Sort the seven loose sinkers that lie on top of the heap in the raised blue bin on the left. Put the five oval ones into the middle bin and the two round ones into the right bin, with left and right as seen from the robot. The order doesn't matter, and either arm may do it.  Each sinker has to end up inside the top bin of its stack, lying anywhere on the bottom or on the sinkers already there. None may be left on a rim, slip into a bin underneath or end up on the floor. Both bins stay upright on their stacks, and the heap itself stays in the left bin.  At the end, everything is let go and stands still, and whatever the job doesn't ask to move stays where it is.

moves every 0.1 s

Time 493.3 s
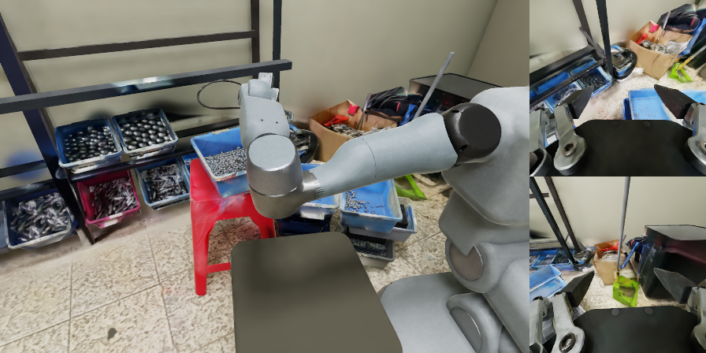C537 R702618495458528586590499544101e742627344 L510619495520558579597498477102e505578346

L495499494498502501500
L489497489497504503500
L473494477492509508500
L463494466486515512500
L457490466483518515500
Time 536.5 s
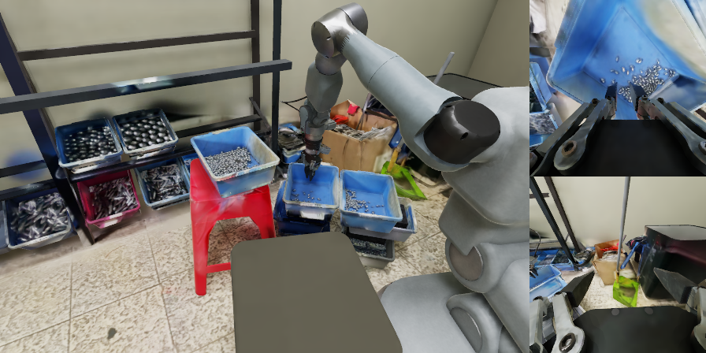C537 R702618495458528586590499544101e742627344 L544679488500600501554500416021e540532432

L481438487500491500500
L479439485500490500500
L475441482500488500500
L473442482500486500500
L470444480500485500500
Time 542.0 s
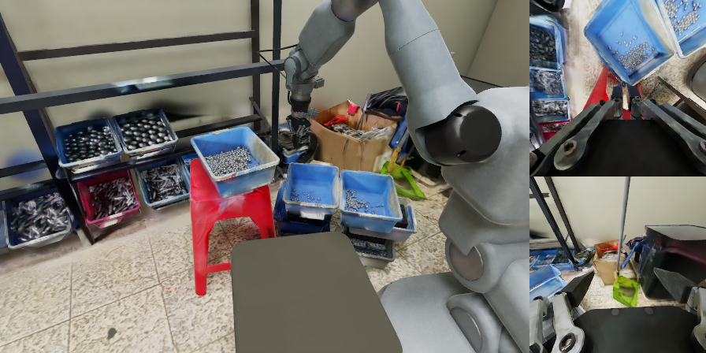C537 R702618495458528586590499544101e742627344 L530643477500600501564501423007e551504415

L538556517499519499495e496531536
L533557517499517500495e495535534
L533558516499516499495
L528561515500513499495
L524563513500511500495
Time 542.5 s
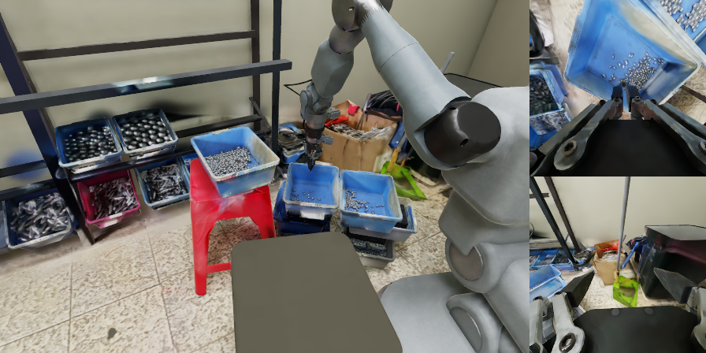C537 R702618495458528586590499544101e742627344 L546672486500600501539501408007e550523433

L518565508499506500495
L515566507e493555524
L508555504e489548515
L505543503
L501525503500500500517
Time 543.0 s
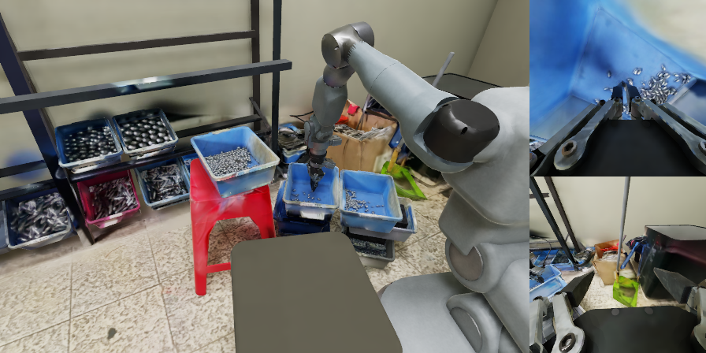C537 R702618495458528586590499544101e742627344 L551699488501600499536499407007e549544443

L500514502500500501517
L501505502501500500513
Le496502498
hold
hold
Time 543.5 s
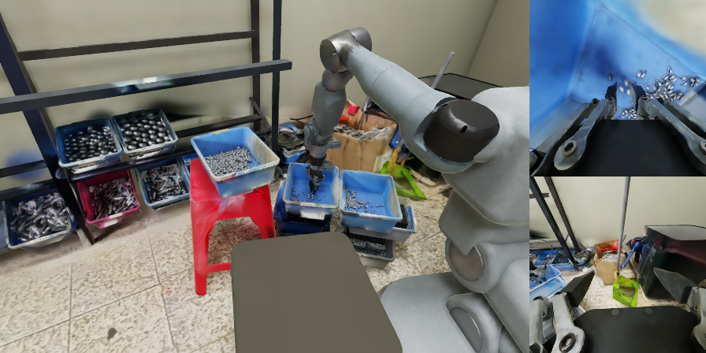C537 R702618495458528586590499544101e742627344 L551701489501600501536500407021e549547444

hold
hold
hold
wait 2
L499491500
L499482500
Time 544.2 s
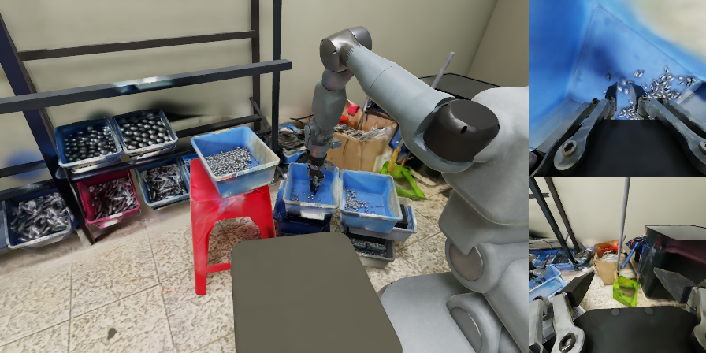C537 R702618495458528586590499544101e742627344 L551701488501600500536500407021e548546443

L496461499
L493445496
L487435493500502501500
L483433489500505501500e487451463
L478434485501507500500e483454457
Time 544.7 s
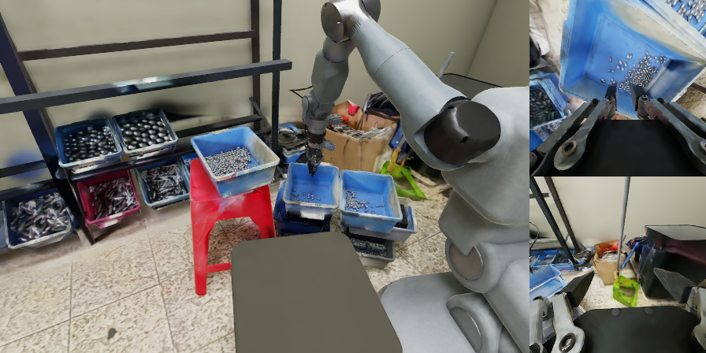C537 R702618495458528586590499544101e742627344 L545671484500600500531500405021e545524430

L476436482501507499500
L473439479500509500500
L469440478500509500500
L466442477501510500500
L464444476501510500500e487477447
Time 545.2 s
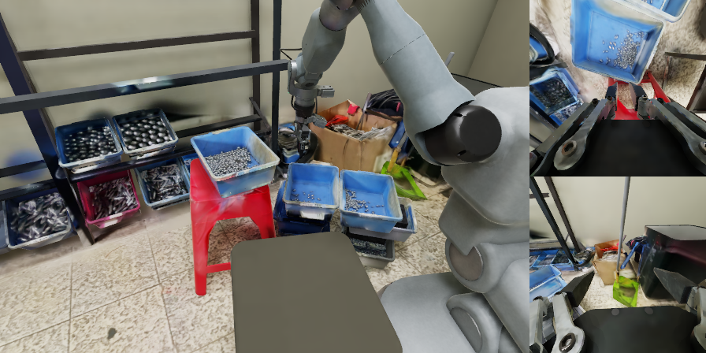C537 R702618495458528586590499544101e742627344 L532644474500600500515500401021e541506409

L463447473500510500500e486483447
L461449474501510500500
L456455471501509500500
L452459468501509500500
L447473464501508500500
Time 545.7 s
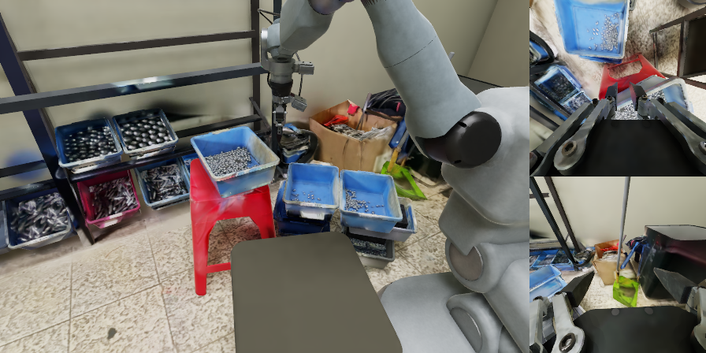C537 R702618495458528586590499544101e742627344 L508619456500600499493499400021e533501382

L444484463502506500500
L445504461501504500500
L446518463500503500500e471527468
L461536472e468533478
L474547482
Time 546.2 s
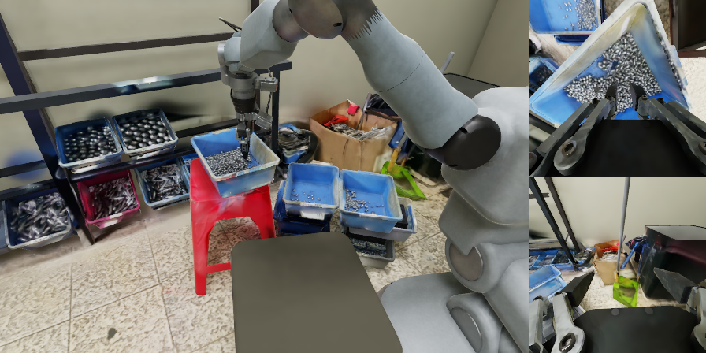C537 R702618495458528586590499544101e742627344 L484627439500600500486500401021e522511367

L489538491
L496527495
L499511500e493509497
L500503500e496506495
hold
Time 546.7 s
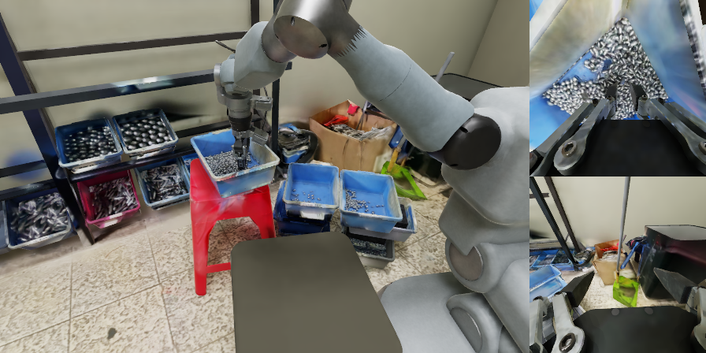C537 R702618495458528586590499544101e742627344 L482637437500600499486499401021e517518367

L500498501
hold
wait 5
L499504499
L499508498
L501510499
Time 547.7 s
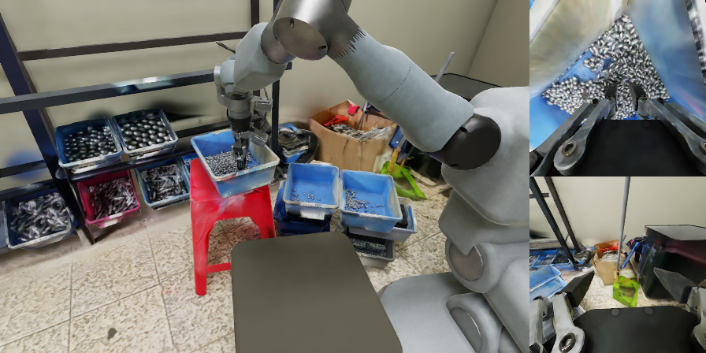C537 R702618495458528586590499544101e742627344 L482638437500600500486500401021e517518366

L501511499
L501507500e495508496
L501504500e495508495
L501501502501500500479
L501501502501500500479
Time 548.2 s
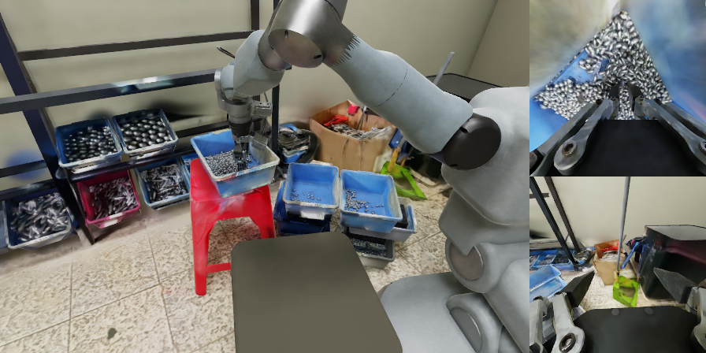C537 R702618495458528586590499544101e742627344 L482641436500600500486500401011e515521365

L501501501501500499487
L501501501500500499494
L501501500500500500494
L501501500500500500494
hold
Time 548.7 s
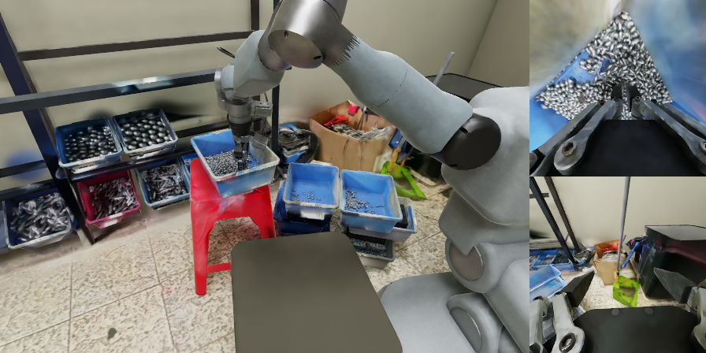C537 R702618495458528586590499544101e742627344 L482641437500600500486500401008e515520365

L501492501
L501483501
L502461503
L505446505
L518448517e514481495
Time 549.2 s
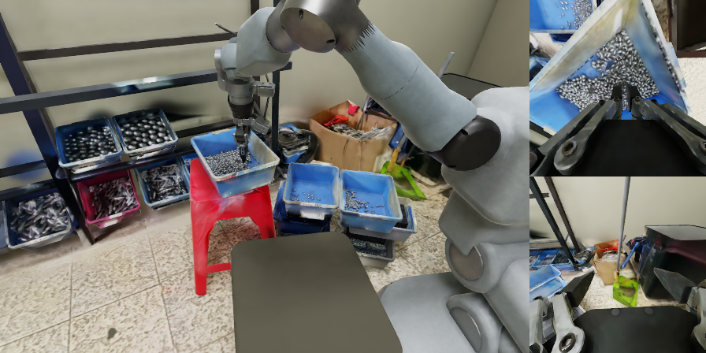C537 R702618495458528586590499544101e742627344 L484625438500600499487499401008e520514364

L533458525e513483502
L550477533
L556492537500503500494
L559512535499505499494
L557522535500506500494
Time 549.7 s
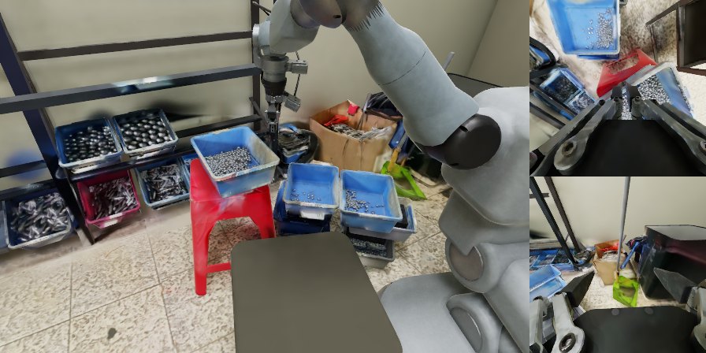C537 R702618495458528586590499544101e742627344 L509619455499600501484500401008e525508374

L554535531500506499494
L551542528499506499494
L546549524498506499494
L544551524499506500494
L540554522499505500494
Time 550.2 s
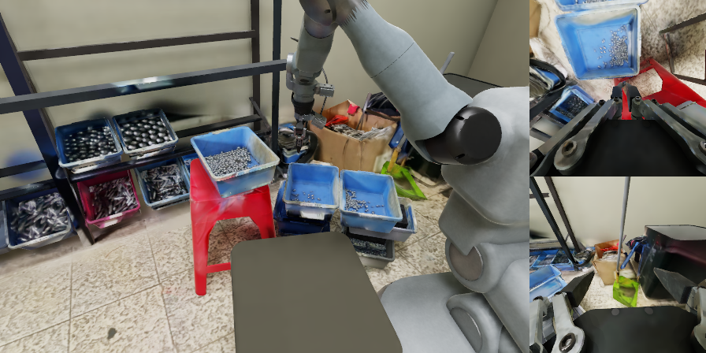C537 R702618495458528586590499544101e742627344 L532641470500600501475500403008e528512397

L539556521499506499494
L535559520499505499494
L532560519500505500494
L529562517500504500494e508539546
L527563515499503500494e509544543
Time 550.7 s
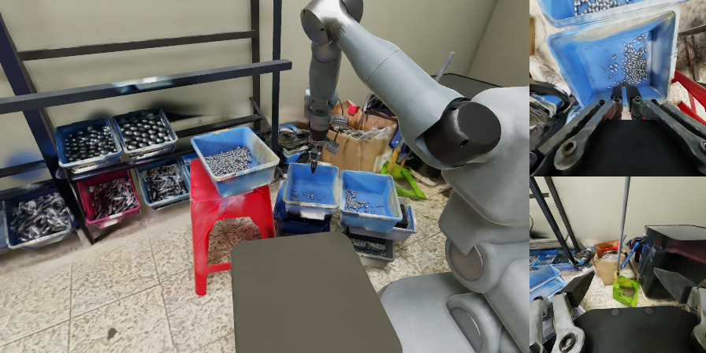C537 R702618495458528586590499544101e742627344 L548671480500600500467500406008e533527422

L521566512
L517567510
L509558505
L505547503
L501529504500500500516
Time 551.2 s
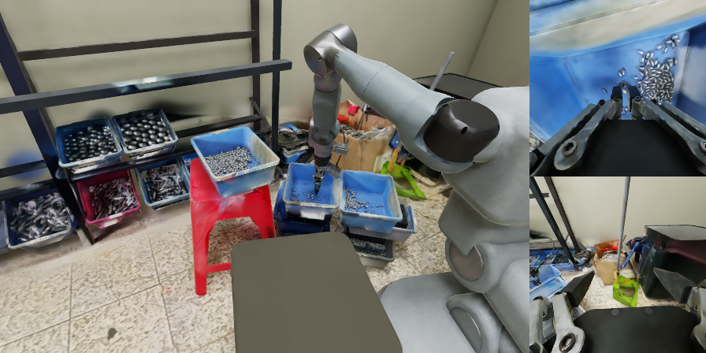C537 R702618495458528586590499544101e742627344 L554699483500600499466499406008e538546437

L500516503500500500516
L501505503501500499513
L502501502
hold
L502501501
hold
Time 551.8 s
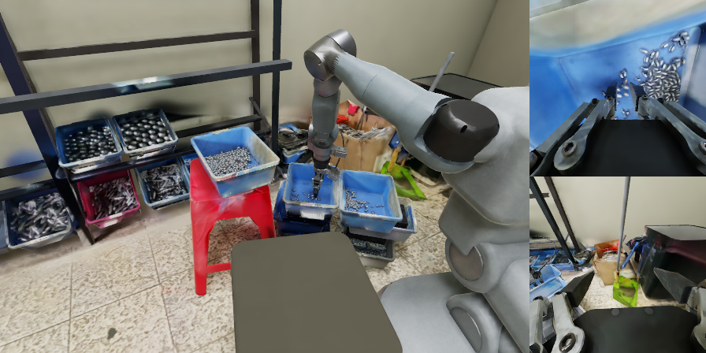C537 R702618495458528586590499544101e742627344 L554701483500600500466500406022e538549437

hold
hold
L501494501
L500487500
L500470500
L500458499
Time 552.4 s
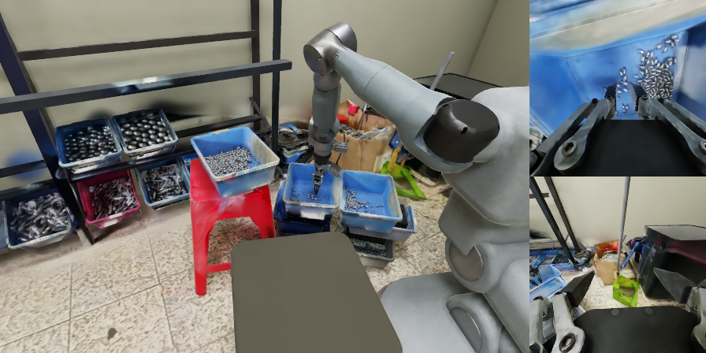C537 R702618495458528586590499544101e742627344 L554696483500600500466500406022e537545436

L501447501500500500539
L501442500500500500539
L501445500501500500540
L500451499500500500540
L500467498500500500540
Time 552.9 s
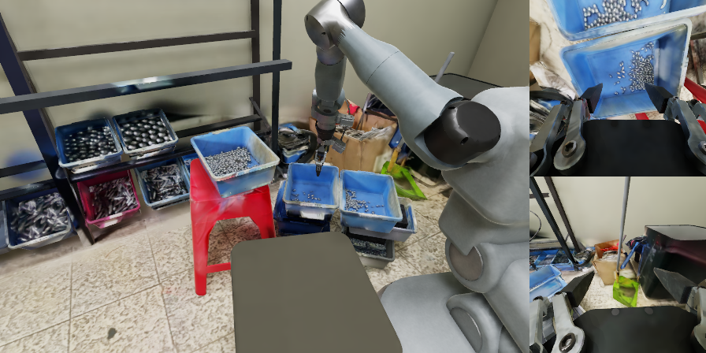C537 R702618495458528586590499544101e742627344 L554670484500600500466500406074e536527425

L500479500500500500527
L500491498499500500512
L500497499e496500496
Le496502497
hold
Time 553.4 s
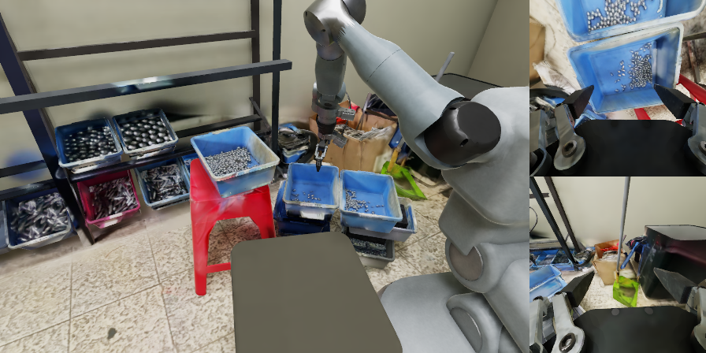C537 R702618495458528586590499544101e742627344 L554664484500600500466500406101e535525422

hold
hold
hold
hold
hold
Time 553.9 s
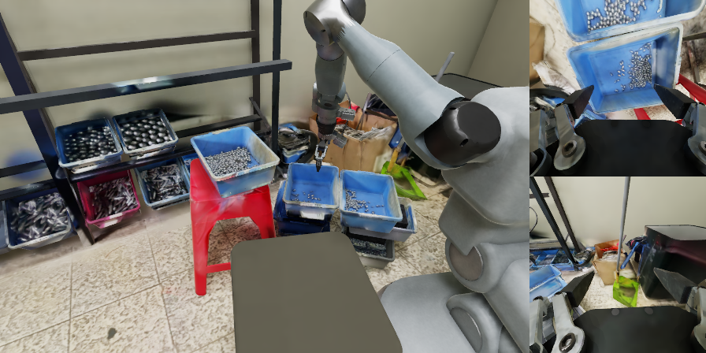C537 R702618495458528586590499544101e742627344 L554664484500600500466500406101e535525422

hold
hold
hold
hold
hold
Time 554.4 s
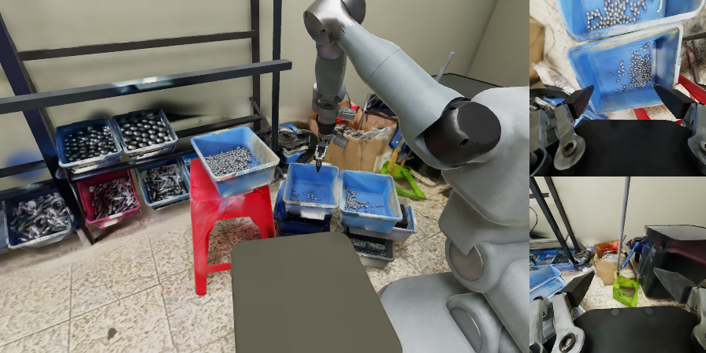C537 R702618495458528586590499544101e742627344 L554664484500600500466500406101e535525422

hold
hold
hold
hold
hold
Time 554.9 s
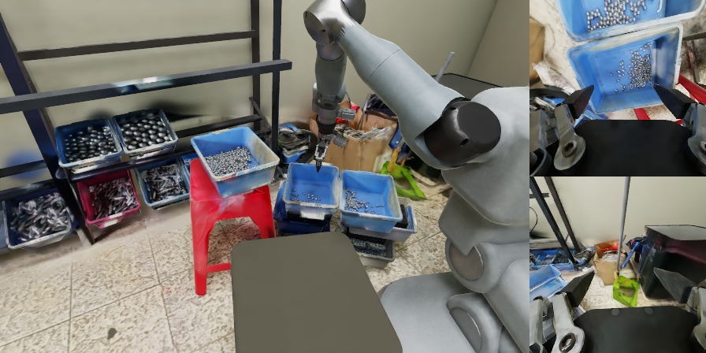C537 R702618495458528586590499544101e742627344 L554664484500600500466500406101e535525422

done
